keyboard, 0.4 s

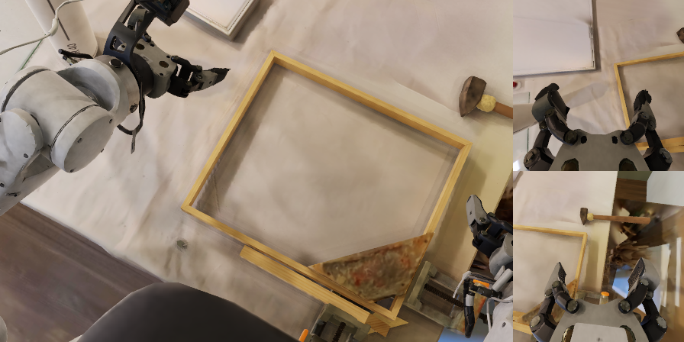R 344 706 118, 27 59 76, 94 0 -33, 120. L -95 689 350, 48 59 65, 80 1 -60, 120. Camera 859, 0 97 24, 100 0 0

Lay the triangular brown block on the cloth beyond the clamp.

R> a21 f8 s9 k6 q14 l6 x6
